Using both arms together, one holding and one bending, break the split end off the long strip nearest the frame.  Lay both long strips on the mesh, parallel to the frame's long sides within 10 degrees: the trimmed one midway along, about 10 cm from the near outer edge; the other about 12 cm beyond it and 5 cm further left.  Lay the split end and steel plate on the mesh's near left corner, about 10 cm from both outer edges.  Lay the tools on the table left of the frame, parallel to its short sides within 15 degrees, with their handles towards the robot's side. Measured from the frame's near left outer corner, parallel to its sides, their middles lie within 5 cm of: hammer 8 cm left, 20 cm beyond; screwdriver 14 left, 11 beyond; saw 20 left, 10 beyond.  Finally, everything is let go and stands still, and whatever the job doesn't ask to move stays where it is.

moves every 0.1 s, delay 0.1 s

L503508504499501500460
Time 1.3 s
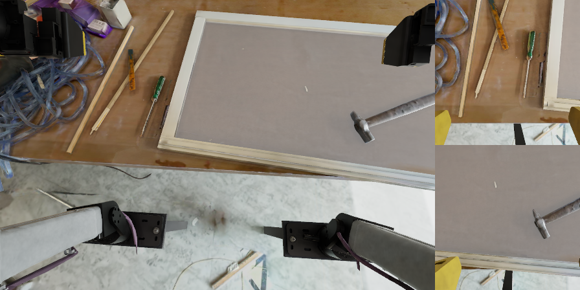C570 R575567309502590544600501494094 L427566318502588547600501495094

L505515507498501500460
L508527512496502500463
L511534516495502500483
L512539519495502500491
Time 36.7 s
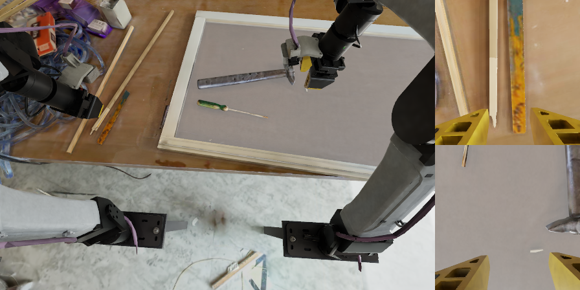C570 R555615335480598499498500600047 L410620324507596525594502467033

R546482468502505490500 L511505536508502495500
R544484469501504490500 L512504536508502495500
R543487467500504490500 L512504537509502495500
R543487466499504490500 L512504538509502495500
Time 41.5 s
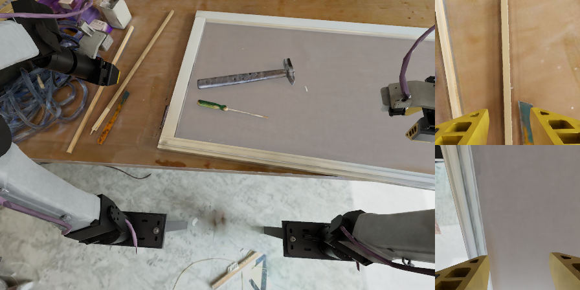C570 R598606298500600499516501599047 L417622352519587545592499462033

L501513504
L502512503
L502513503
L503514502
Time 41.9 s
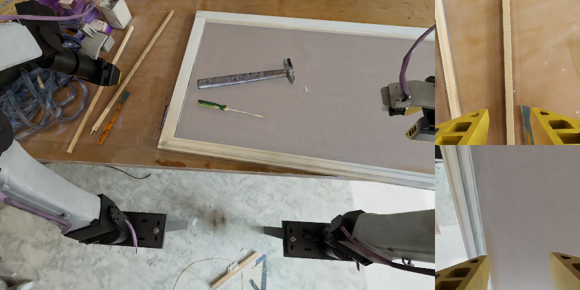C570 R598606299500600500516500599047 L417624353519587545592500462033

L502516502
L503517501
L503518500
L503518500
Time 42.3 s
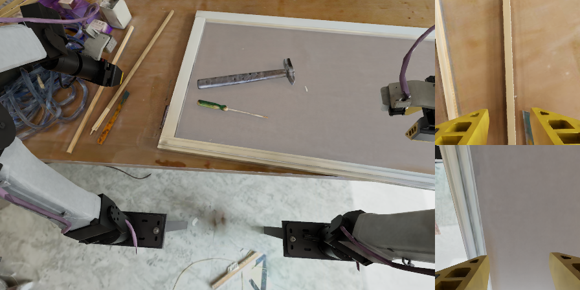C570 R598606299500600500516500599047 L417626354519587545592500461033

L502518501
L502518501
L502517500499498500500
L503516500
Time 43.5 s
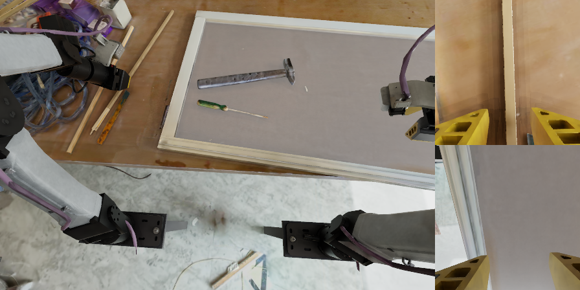C570 R598606299500600500516500599047 L418635357519587546592499462033

L501510497
L501509497
L501509496
L501508497
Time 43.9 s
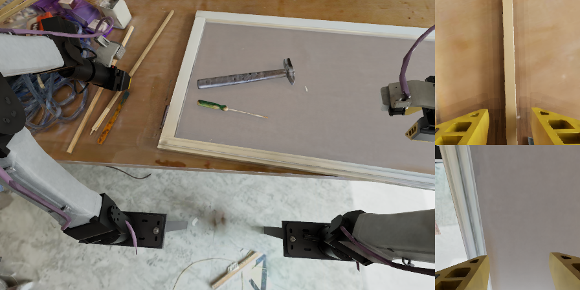C570 R598606299500600500516500599047 L418636357519587546593500462033

L501505498
L500502500
hold
hold
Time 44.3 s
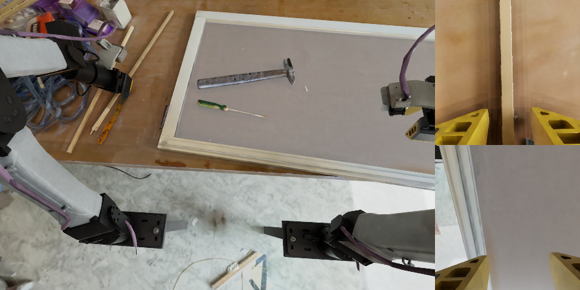C570 R598606299500600500516500599047 L419637356518587545593500463033

hold
hold
L500500500500500500467
L500500499500500500467
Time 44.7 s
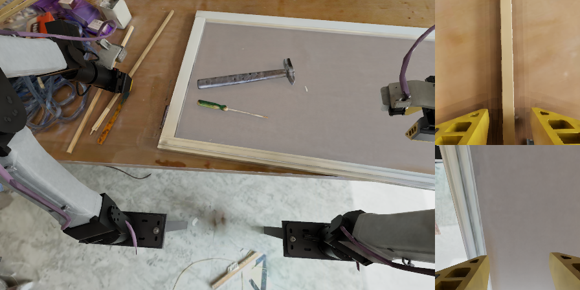C570 R598606299500600500516500599047 L419637356518587545593500463013

L500500499500500500487
L500500499500500500493
L500500499500500500493
L500500499500500500493
L500490499
L500480499
L501466499
L502451499
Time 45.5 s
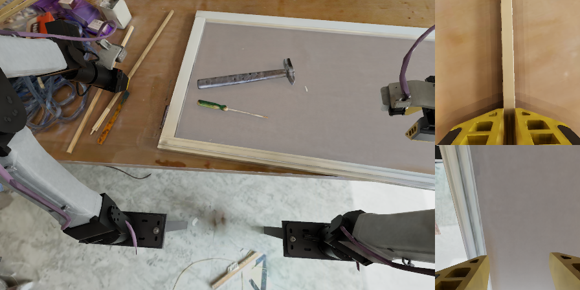C570 R598606299500600500516500599047 L419636356519588544593499463008

L502453500
L512451499502503501493
L522454495502506501493
L528456492502508500493
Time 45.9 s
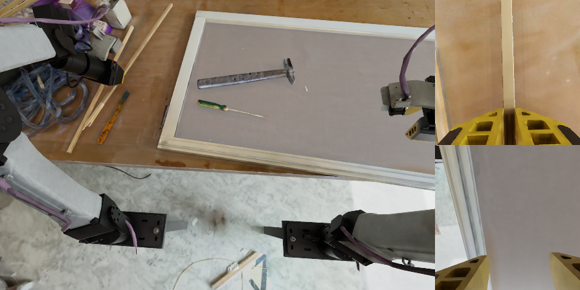C570 R598606299500600500516500599047 L421627355519589542592498461008

L534462490503510500493
L537468489504511500493
L541475488504513500493
L531483488503510500493
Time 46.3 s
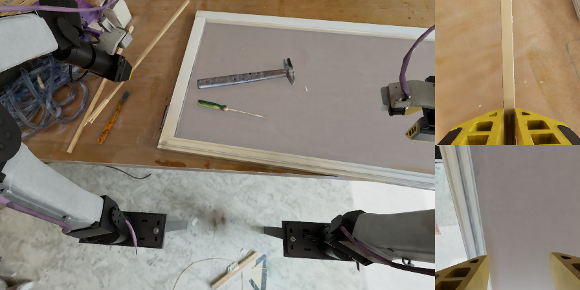C570 R598606299500600500516500599047 L433620352523588541588499452008

L531487487502510500493
L534487486503511500493
L540486485503513500493
L532484489504510500493
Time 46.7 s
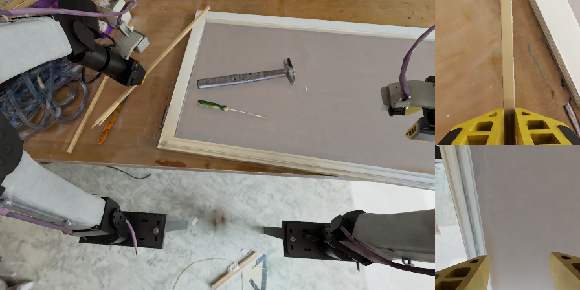C570 R598606299500600500516500599047 L444621347527589536582498443008

L531484490504510499493
L532485488504510499493
L539486486504512499493
L532485490504510499493
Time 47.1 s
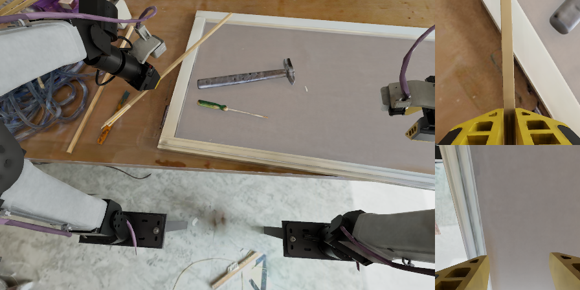C570 R598606299500600500516500599047 L454620343531589533575498434008

L532485491504510499493
L533485490504510499493
L538485487504511499493
L531485489504509499493
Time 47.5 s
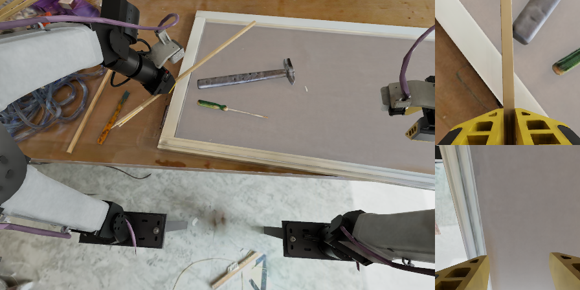C570 R598606299500600500516500599047 L466620339535589529567498426008

L530486490504508498493
L531486490504508498493
L538486488504510498493
L532485491504508498493
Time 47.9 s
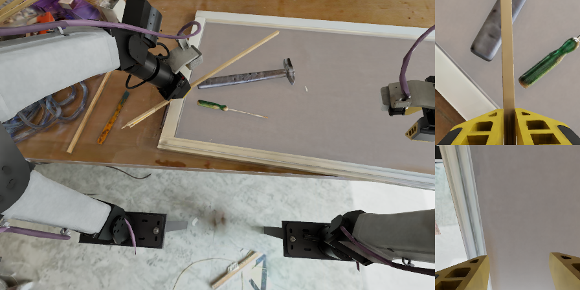C570 R598606299500600500516500599047 L476620335538589525559498419008

L532485492504508498493
L533485494504508498493
L539485493504510498493
L533485496505508498493
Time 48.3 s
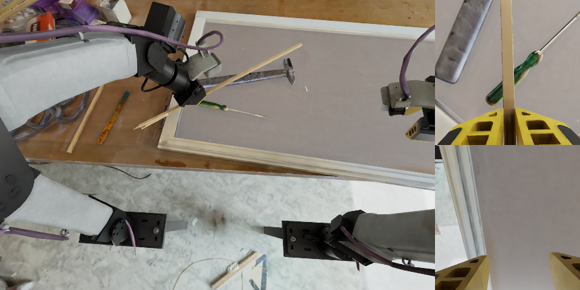C570 R598606299500600500516500599047 L487619329540589521549498413008

L534486497504508498492
L535489496503508498493
L541489496503510498492
L533489497503508498492
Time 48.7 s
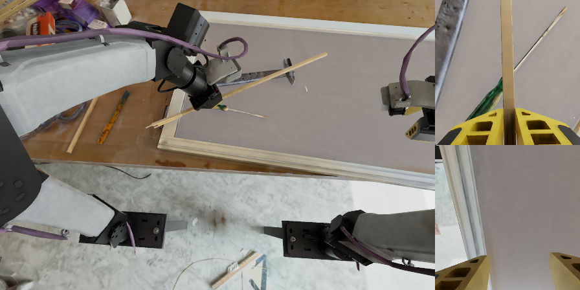C570 R598606299500600500516500599047 L498619326543589517540499408008

L533489496502508498492
L535489495502508498492
L542488493502510498492
L534490493502508498492
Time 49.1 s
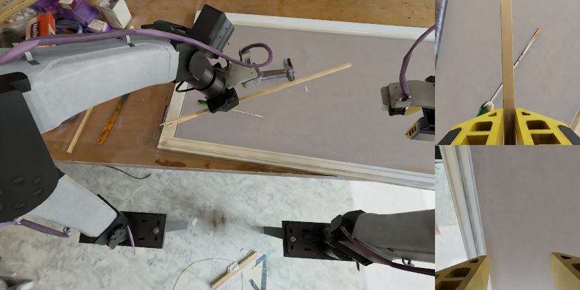C570 R598606299500600500516500599047 L509618323545588514530499405008

L533490492501508498492
L534490492501509499492
L542489491501510498492
L534490492501509498492
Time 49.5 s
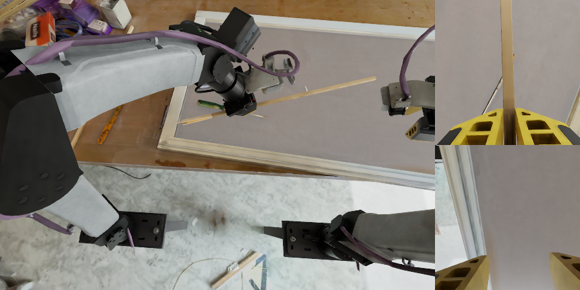C570 R598606299500600500516500599047 L519618320546588509521499402008

L533491489501509499492
L534491490501510499492
L542491490501512498492
L533491491501510498492
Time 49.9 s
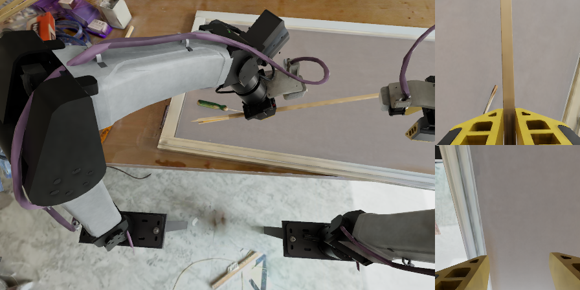C570 R598606299500600500516500599047 L530618316547588505512500401009

R500504500 L533492488500511499492
R501508500 L534491487500511499492
R501512500 L542491486500513498492
R500512499 L532492487500511498492
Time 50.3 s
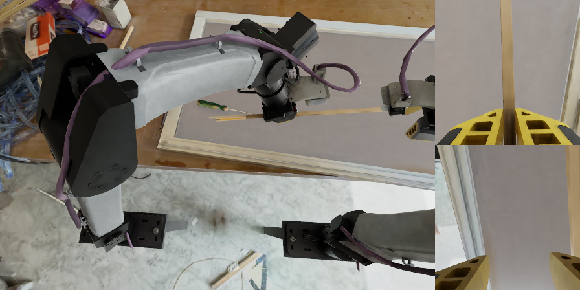C570 R598607299500600501516499599047 L542617313547588502502501400009

R500516498 L531499484499511499492
R501519498 L532504485499511499492
R501523498 L539507485499513498492
R502526499 L531517487499511498492
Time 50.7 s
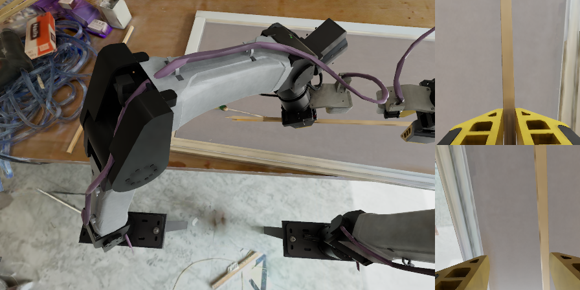C570 R598611299500600500516500599047 L552620309547588497492501400009

R503526500 L520521489499509498492
R503526500 L511521494499506498492
R503524500 L510518498500504497492
R502520500 L508512499500503497492
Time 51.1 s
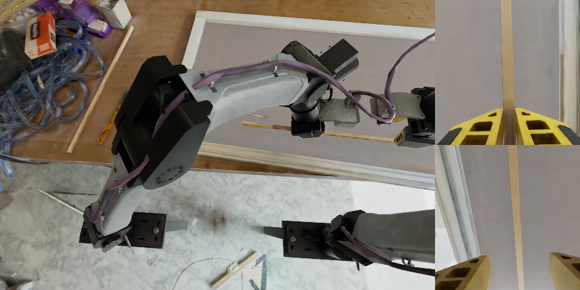C570 R599616299501600501517498599047 L556628306545589493486500401008

R502519499 L506511499500503497492
R501518498497499502500 L505509500500503497492
R500519497497499502500 L505509500500502497492
R499519496497499502500 L505510500499502497492
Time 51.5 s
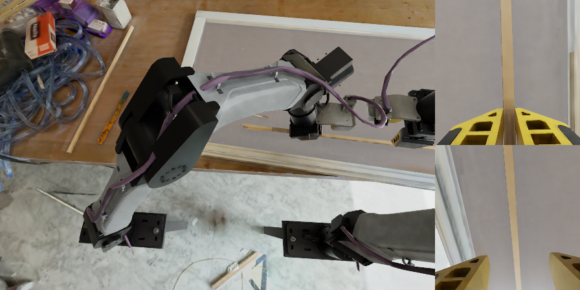C570 R599618300502600502517497599047 L557632306546589494486500401008

R499518496497499502500 L505510500499502497492
R500517496497499502500 L505510500499502497492
R500517497497499502500 L504509499499502497492
R499516496497499502500 L504506499499502497492
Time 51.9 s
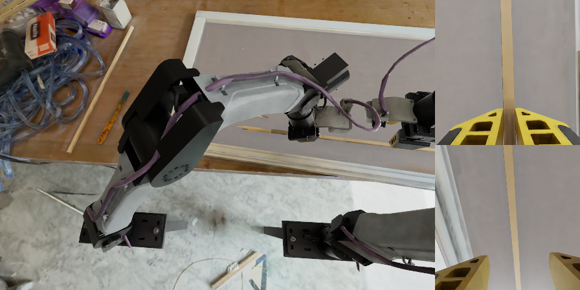C570 R600620300502600503517497599047 L557635306546588494486500401008

R498515496496499502500 L504504498499502498492
R498513495496499502500 L503503498
R498512495496499502500 L503502498
R498512495497499502500 L502502499
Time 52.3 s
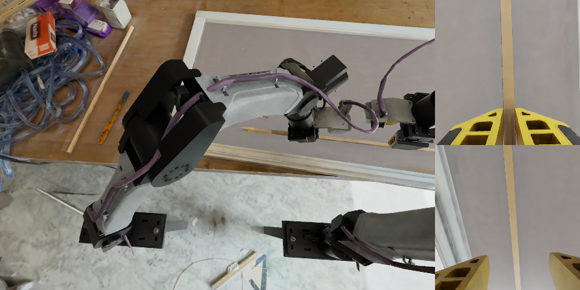C570 R600621300502600503517497599047 L557635306547588494486501401008

R498512495497499502500 L502502499
R498510496497499502500 L502501499
R500506498
hold
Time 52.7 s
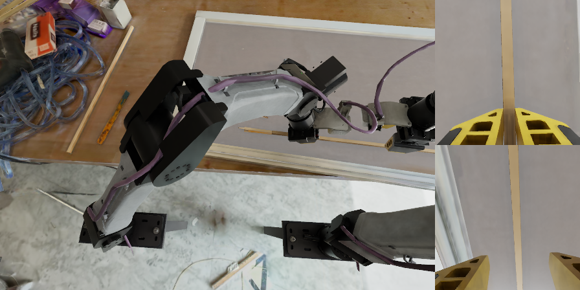C570 R599624299500600500516500599047 L558636306548588492485500401008

hold
hold
hold
L500498500
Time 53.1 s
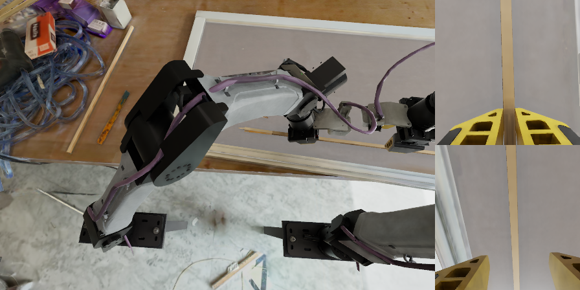C570 R599624299500600500516500599047 L558636305548588492484500401008

hold
L501498500
hold
hold
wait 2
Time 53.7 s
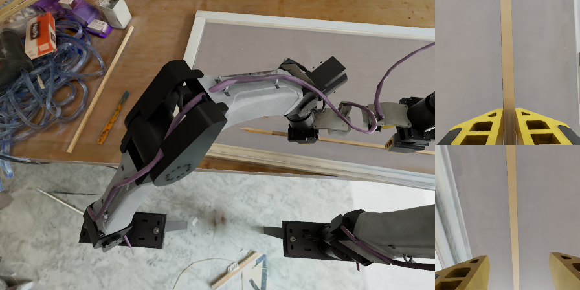C570 R599624299500600500516500599047 L558636305547588492484499401008

hold
R496502500500500500493 L500499501500500500524
R493505500500500500493 L500499501500500500524
R489508502500500500495 L492496502500500499519
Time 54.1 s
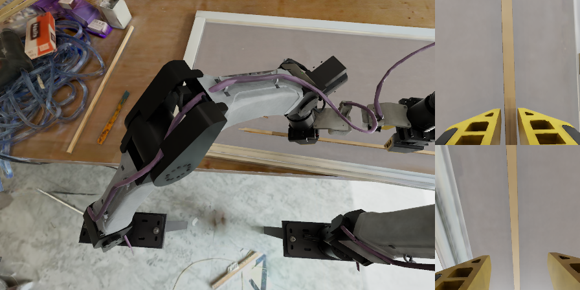C570 R599625298499600499516501599041 L558636306548587492484500401031

R487509504 L483494502
R483511507 L469492504500500498500
R482513507 L460484508501500496500
R482512508503502498500 L452484511501499496500
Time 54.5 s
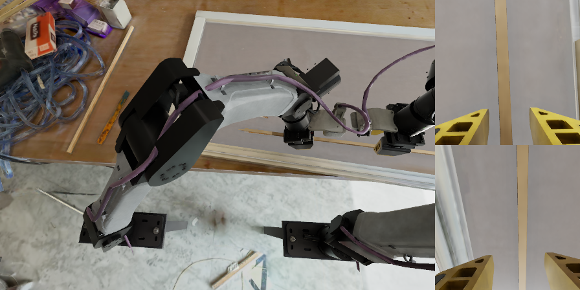C570 R593630297498600496514504599040 L551637305547588489483497401031

R484510509503502498500 L454484513502500494500
R487508510504503498500 L462484512503501493500
R489506510504503498500 L467485509503502492500
R490506508504503498500 L472486508503502492500
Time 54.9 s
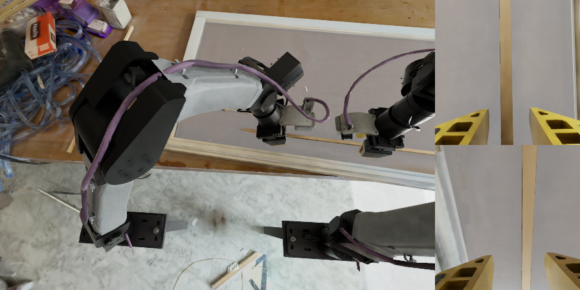C570 R588634298498600496515504599040 L536637308548587489485496401031

R491504508503502498500 L474488506503502493500
R493503507503502498500 L478489505503502494500
R496501507503502499500 L486488504503502494500
R496501506503501499500 L489490502503501495500
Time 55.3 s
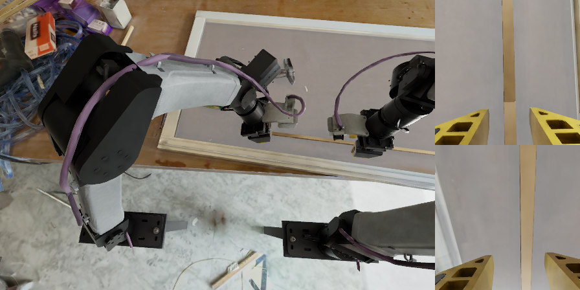C570 R586636299499600497516503599040 L529637310551585489485496401031

R496501505 L490491502503501495500
R495501505 L489493502503501496500
R495500505 L488494503502500496500
R495500505 L488495502502500497500
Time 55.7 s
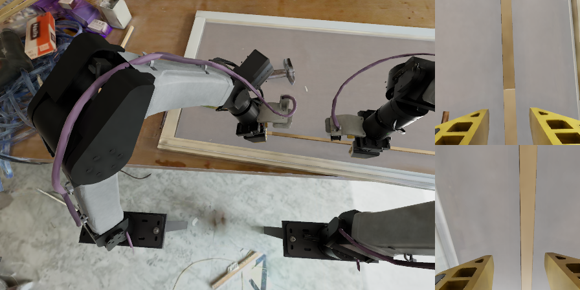C570 R585637299499600498515502599040 L527637310553584489483497401031

R495500505 L486496502
R495501504 L485498502
R496500505 L486497502
R497499505 L488497501
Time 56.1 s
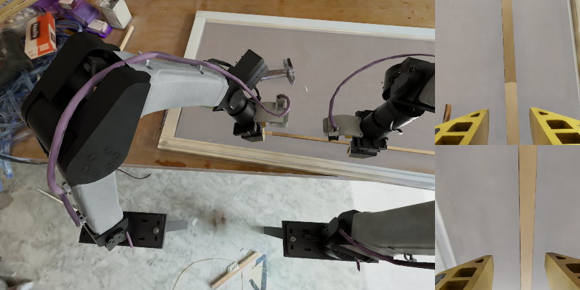C570 R584638299499600498515502599040 L526637311556582489482498402031

R498499504 L489497501
R498498504 L489497500
R498499504 L489497500
R498498504 L489497500
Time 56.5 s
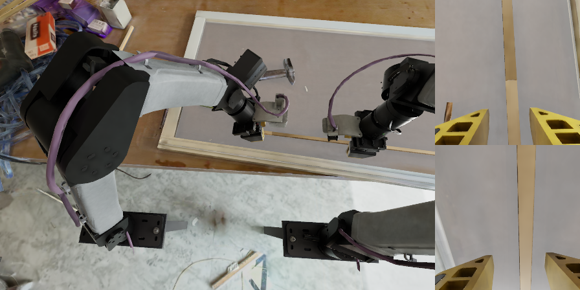C570 R584638299500600498516502599040 L526637311556582489482498402031

R499498503 L491497501
R499498502 L495498501
R500499502 L499498500
R500498502 L500498500
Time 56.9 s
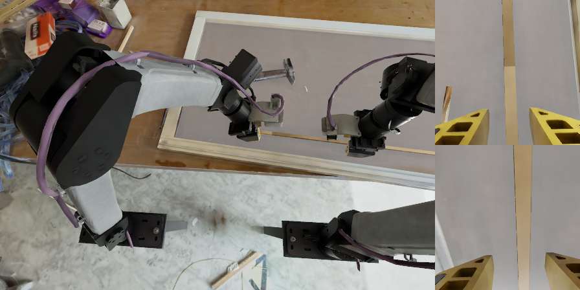C570 R584638300500600499516501599040 L523637311555583490484499401031

R500499501
hold
hold
hold
R500499501500500500460 L501499500500500499468
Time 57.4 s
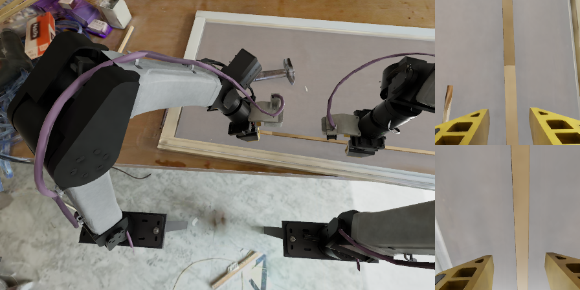C570 R584638300500600499516501599040 L523636311555583490484499401031

R500499501500500500460 L501500499500500499468
R500499501500500500482 L501500499500500499488
R500499499500500500493 L501500500500500499493
R501499499500500500493 L502500500500500499493
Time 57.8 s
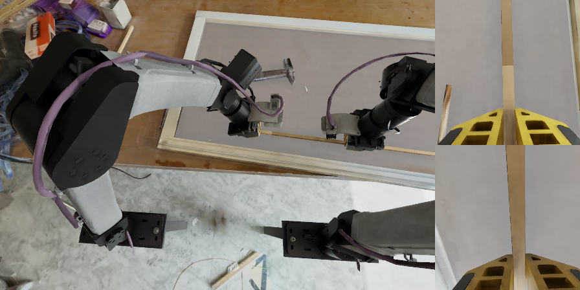C570 R583638300500600500517500599008 L523636311555583490484499401008

R500499499500500500493 L502499500500500499493
L502498500501500504493
L502497501502500509493
L501495501503500515493
L501495502503500519493
R502501498 L502496501503500522493
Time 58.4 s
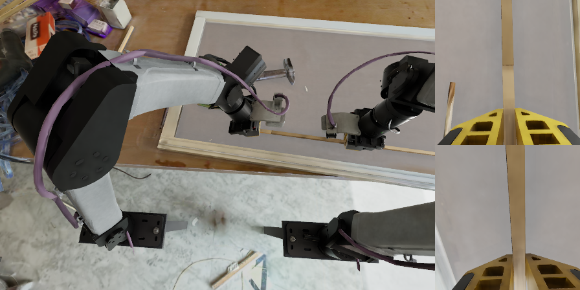C570 R583637301498600502517499599008 L522634311546589493484500401008

R503503498 L504497500503500523493
R503504497497499498492 L505497499503500523493
R503504497497499498492 L507495499503500523493
R503504497497499498492 L508494499503499522493
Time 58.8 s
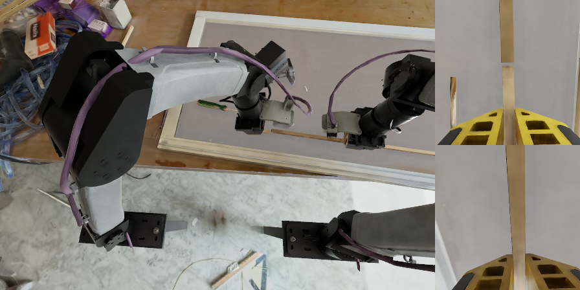C570 R583636301498600502517498598008 L522633312522597496483500401008

R502505497497499498492 L509494498503499522493
R501506497 L509494498504499520493
R500508496 L508495498504499520493
R499509496 L505496498504499516493
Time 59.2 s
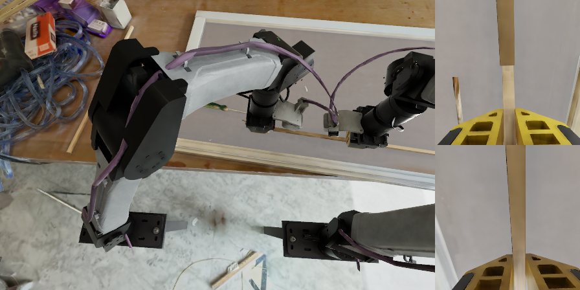C570 R584635301500600502517498598009 L522631312499600499483499401008

R498509496 L502497498503499513493
R497510496 L499498498502499508493
R497509496 L498500498501500504493
R496506499 L492507497499500505493
